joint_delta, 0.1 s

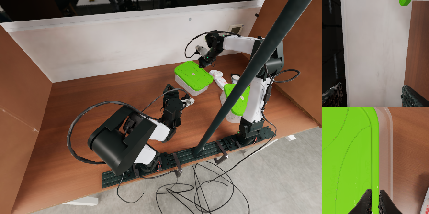R joints 1 115 96 -43 -3 -19, 497 -228 138, 47 7 -88, 34 -94 11, 8. L joints -53 71 10 60 -43 90, 271 72 200, 98 -19 -2, -2 0 -100, 56. Camera -168 234 667, 59 -16 -79, -26 -96 0

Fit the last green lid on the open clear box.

R500498500511510500492 L500500500500500500501
